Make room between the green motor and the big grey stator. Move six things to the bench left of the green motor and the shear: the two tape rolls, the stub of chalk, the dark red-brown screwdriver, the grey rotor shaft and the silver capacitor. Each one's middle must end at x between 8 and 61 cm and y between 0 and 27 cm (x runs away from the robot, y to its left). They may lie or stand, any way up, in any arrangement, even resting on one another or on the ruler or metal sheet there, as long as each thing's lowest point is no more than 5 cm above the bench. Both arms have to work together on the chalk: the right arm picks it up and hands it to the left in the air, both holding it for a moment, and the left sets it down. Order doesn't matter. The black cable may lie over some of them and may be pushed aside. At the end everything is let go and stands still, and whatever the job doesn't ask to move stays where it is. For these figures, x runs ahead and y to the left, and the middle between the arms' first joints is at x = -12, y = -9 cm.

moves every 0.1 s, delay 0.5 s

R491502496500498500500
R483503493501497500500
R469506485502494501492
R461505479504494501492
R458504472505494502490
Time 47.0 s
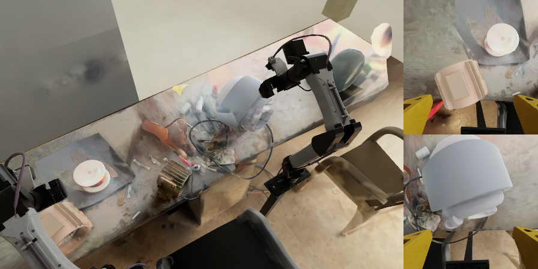C555 R572678437475587543586500551094 L380678320475589537585502553094

R460502469505496504493
R461505469505497505490
R459508469506496506493
R454517473506495507488
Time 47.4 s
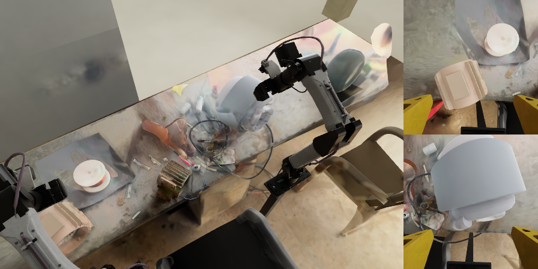C555 R564681434472587540582500558089 L380678320475589537585502553094

R450523476505494507491
R451533484504494506488
R451540492504493505492
R461542497503494502491
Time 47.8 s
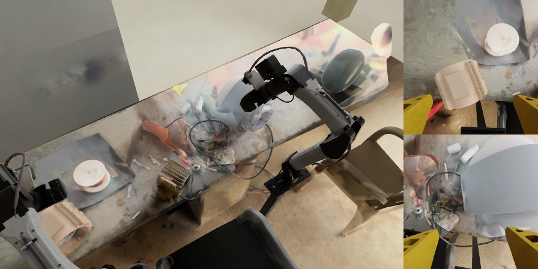C555 R548684424464584540573499568076 L380678320475589537585502553094

R470540496503494499495
R481526496503495499500
R487517497503496500500
R494509498502497500500
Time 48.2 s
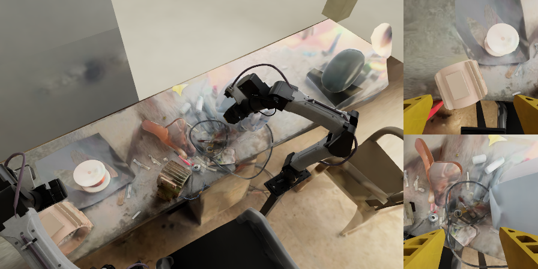C555 R529692416451577541565501576061 L380678320475589537585502553094

R497505498
R498502498
R497501499
R497501498
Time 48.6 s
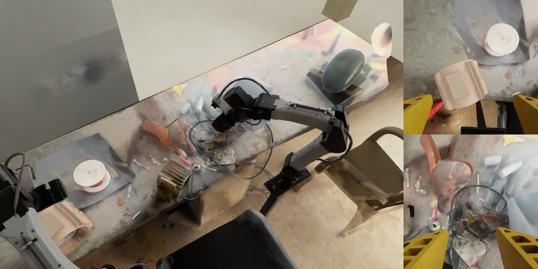C555 R518704415447575539560501580055 L380678320475589537585502553094

R497501498
R498501498
hold
hold
hold
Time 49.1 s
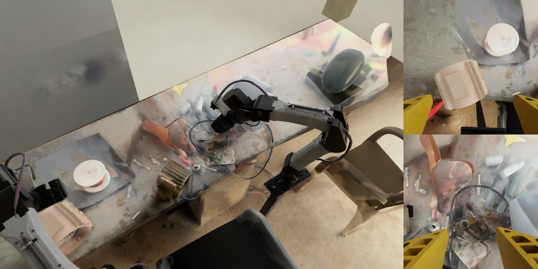C555 R518705415447575539559500581055 L380678320475589537585502553094

hold
hold
R498509500
R495518500499501499500
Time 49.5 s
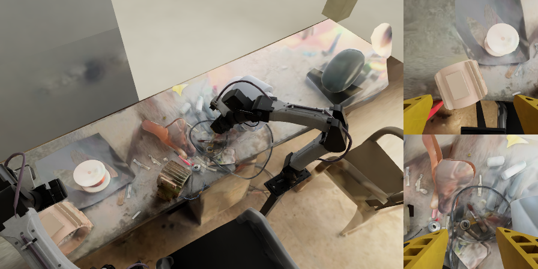C555 R517705415446575539558500581055 L380678320475589537585502553094

R493534498498501498500
R491545497497501498500
R494552494495502498495
R497554492494503498495
R501553491494503499500
R503552490495503499500
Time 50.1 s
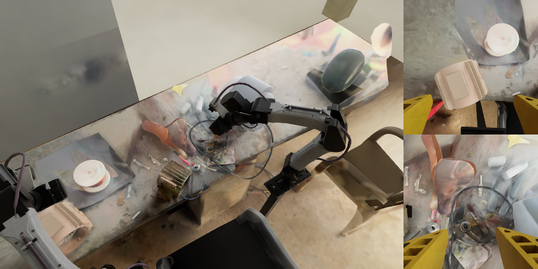C555 R515709415446574539558499582055 L380678320475589537585502553094

R506544490495503498500
R507536491495503498500
R506523494496504500500
R504515496497503501500
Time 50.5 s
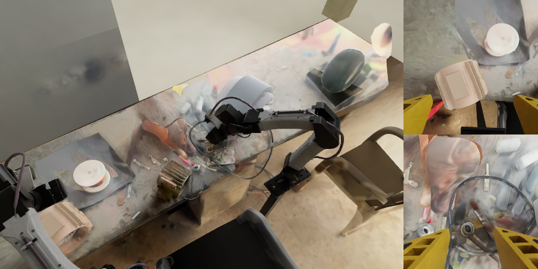C555 R513726413447576537557500582051 L380678320475589537585502553094

R502508498498503501500
R501503499498502501500
hold
hold
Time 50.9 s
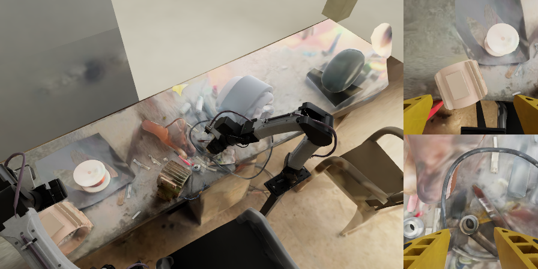C555 R514741410449579535558502582051 L380678320475589537585502553094

hold
hold
R498502501499505499500
R497504501499507498500
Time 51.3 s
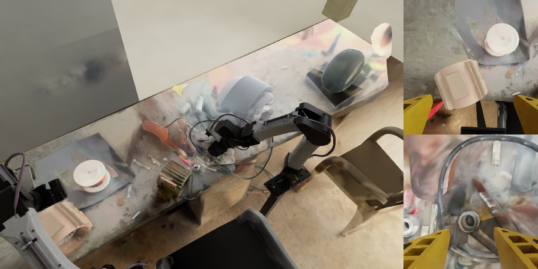C555 R515744409449579534558502581051 L380678320475589537585502553094

R495506502500508497500
R492501504500509498500
R489497506501509500500
R488495507502508501500
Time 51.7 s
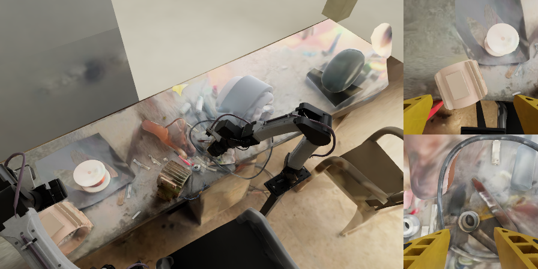C555 R515744409449579534559503580051 L380678320475589537585502553094

R489497507502507500500
R489498506502507500500
R489498506502505500500
R490498506502504501500
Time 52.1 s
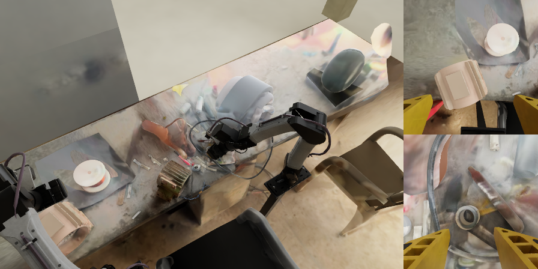C555 R516749408456582536564501577051 L380678320475589537585502553094

R490498506502503501500
R489498506502502501500
R488499506
R488501505
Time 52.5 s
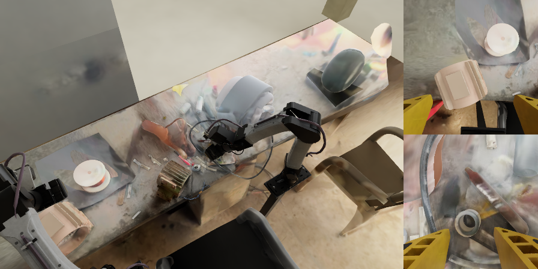C555 R514751409460583539569499572051 L380678320475589537585502553094

R489503504
R500500500500500500500
R500500500
hold
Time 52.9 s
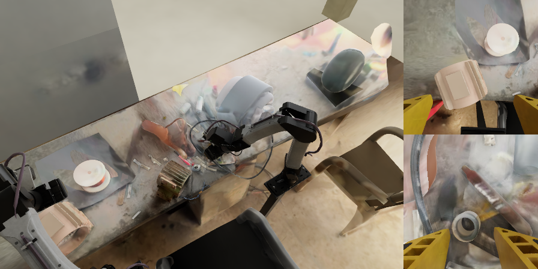C555 R514753410462583541571498571050 L380678320475589537585502553094

hold
R498500500
R495500500
R496500500500500500495
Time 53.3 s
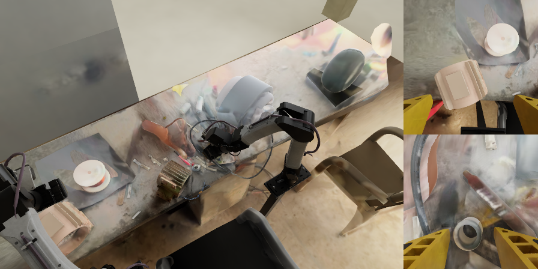C555 R513753411461582542571498570050 L380678320475589537585502553094

R495500500500500500495
R496500500500500500490
R496500501500500500490
R496500501500500500490
R496500501500500500490
R497499501500500500490
R498499501500500500490
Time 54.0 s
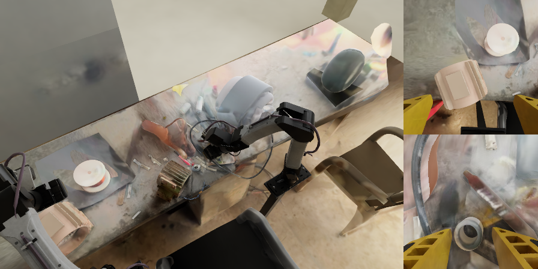C555 R512753410461582542571498570042 L380678320475589537585502553094

R498498500500500500490
R498499500500500500495
R499499500500500500495
R499499500500500500495
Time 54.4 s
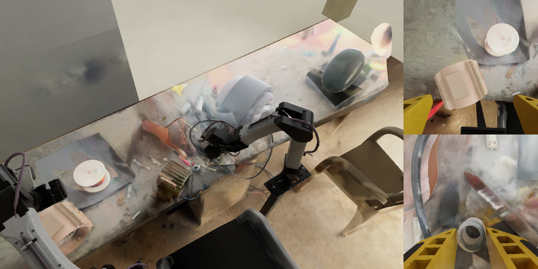C555 R512754411461582542571498570031 L380678320475589537585502553094

R499499500500500500505
hold
hold
R499492500
